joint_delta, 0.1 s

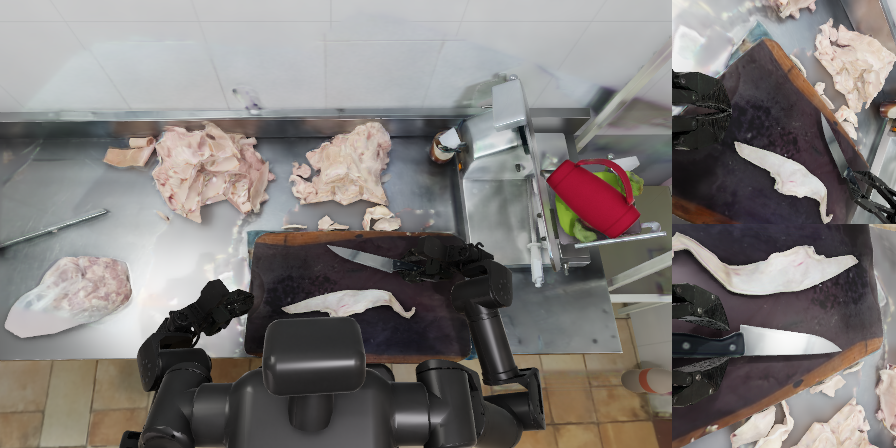R joints 7 -36 -3 -117 16 29 81, 367 -238 73, 15 58 -80, 97 -24 0, 32. L joints 35 23 7 -161 -27 63 -68, 269 176 138, 43 -52 -74, -77 -64 0, 0. Camera 28 -32 1343, 35 -1 -94, -1 -100 1

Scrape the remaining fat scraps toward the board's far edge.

R498501502503500498499468
